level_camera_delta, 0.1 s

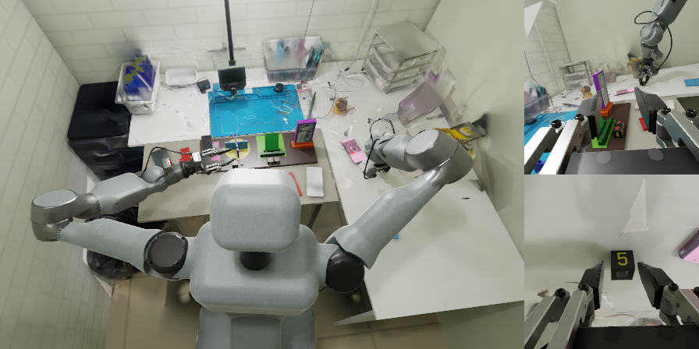R 531 1121 685, 38 87 32, -64 0 77, 41. L -104 946 631, 94 -6 33, 34 12 -93, 37. Camera 1140, 1 87 50, 100 -1 0

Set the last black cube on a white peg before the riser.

R501503502500500500501 L500500500500500500501
